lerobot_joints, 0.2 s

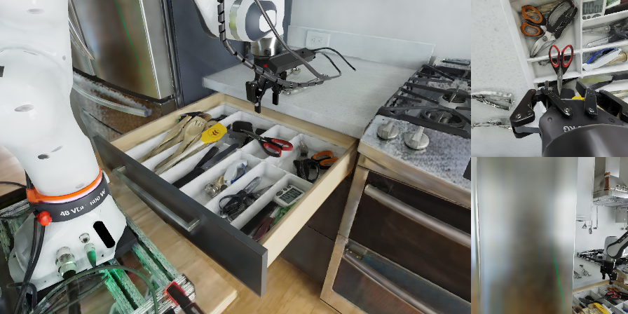R joints -23 16 23 -125 -11 144 -77, 571 1 19, 5 -1 -100, -99 10 -5, 70. Camera -57 -524 409, 55 60 -58, 72 -69 -2
{"j1.pos": -23.1, "j2.pos": 16.2, "j3.pos": 23.4, "j4.pos": -125.3, "j5.pos": -11.1, "j6.pos": 143.9, "j7.pos": -77.0, "grip.pos": 80}

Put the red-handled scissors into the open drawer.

{"j1.pos": -24.7, "j2.pos": 15.5, "j3.pos": 24.8, "j4.pos": -126.5, "j5.pos": -8.0, "j6.pos": 143.2, "j7.pos": -80.5, "grip.pos": 80}
